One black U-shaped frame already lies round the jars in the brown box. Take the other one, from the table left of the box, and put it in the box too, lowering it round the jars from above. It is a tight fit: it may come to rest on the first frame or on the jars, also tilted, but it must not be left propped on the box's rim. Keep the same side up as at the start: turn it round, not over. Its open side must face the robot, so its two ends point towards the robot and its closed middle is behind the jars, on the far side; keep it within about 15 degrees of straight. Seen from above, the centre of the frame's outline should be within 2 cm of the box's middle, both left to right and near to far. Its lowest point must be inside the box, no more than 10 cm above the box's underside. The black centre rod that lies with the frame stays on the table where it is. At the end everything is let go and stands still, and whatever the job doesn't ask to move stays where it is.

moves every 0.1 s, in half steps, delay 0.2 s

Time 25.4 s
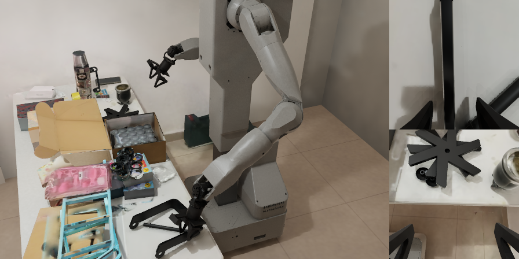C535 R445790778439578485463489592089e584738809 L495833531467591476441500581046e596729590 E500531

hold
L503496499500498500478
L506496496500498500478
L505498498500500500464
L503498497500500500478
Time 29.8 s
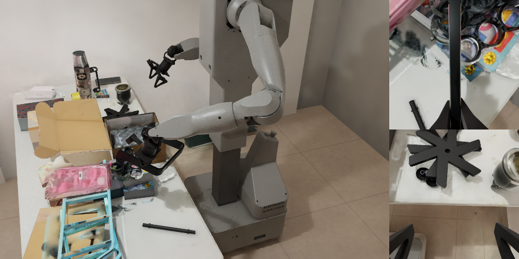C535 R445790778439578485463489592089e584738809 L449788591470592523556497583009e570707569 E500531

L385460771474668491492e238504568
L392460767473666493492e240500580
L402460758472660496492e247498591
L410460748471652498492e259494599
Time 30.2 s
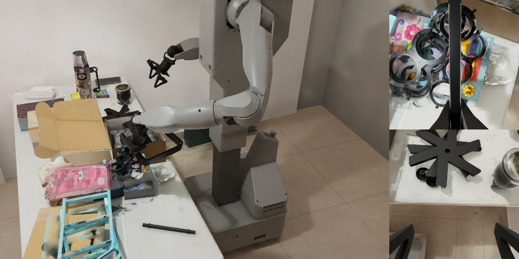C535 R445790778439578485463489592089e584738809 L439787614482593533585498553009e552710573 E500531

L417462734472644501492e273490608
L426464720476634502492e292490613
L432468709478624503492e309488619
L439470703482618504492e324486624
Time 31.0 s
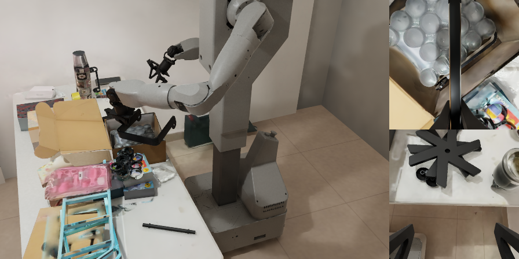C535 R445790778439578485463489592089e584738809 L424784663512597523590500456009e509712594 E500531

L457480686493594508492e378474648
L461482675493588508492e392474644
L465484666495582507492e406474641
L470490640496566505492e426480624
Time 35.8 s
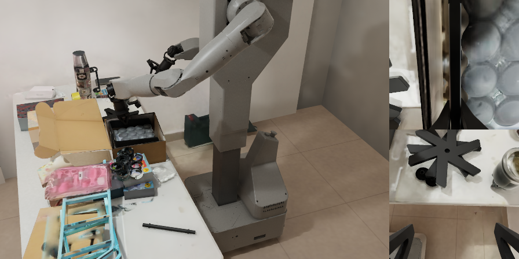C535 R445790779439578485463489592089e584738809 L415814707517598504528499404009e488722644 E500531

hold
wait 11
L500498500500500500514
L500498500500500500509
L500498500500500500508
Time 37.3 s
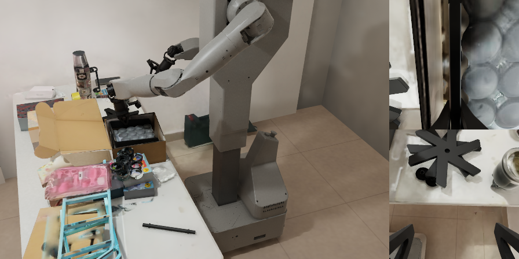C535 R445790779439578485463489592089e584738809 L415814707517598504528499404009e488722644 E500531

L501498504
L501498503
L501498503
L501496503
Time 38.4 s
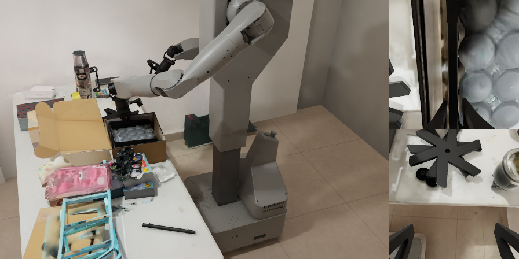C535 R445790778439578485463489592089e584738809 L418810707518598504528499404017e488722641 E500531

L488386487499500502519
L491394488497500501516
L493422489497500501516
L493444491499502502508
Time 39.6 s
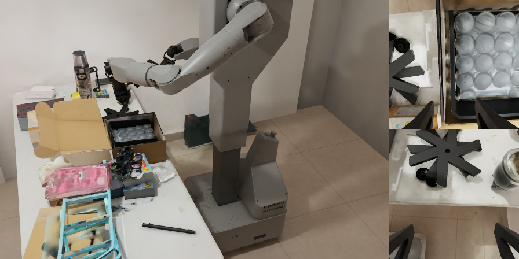C535 R445790778439578485463489592089e584738809 L417784707518598505527500404044e484712630 E500531

L499494497
L500496500
hold
hold
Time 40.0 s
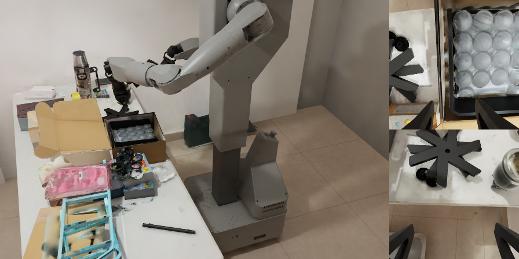C535 R445790778439578485463489592089e584738809 L416783706518598504527499404044e484711630 E500531

hold
hold
hold
hold
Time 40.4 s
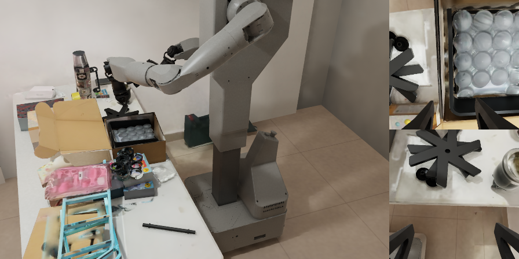C535 R445790778439578485463489592089e584738809 L416783706518598504527499404044e484711630 E500531

hold
hold
hold
hold
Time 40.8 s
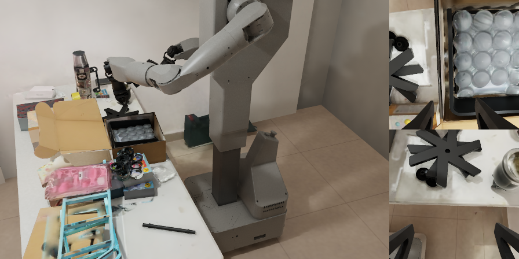C535 R445790778439578485463489592089e584738809 L416783706518598504527499404044e484711630 E500531

hold
hold
hold
hold
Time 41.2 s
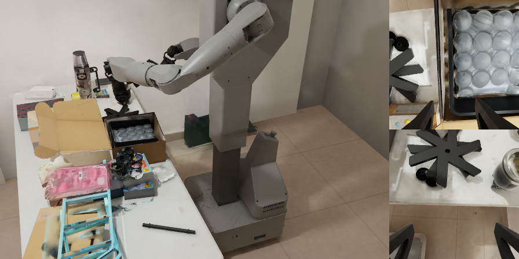C535 R445790778439578485463489592089e584738809 L416783706518598504527499404044e484711630 E500531

done
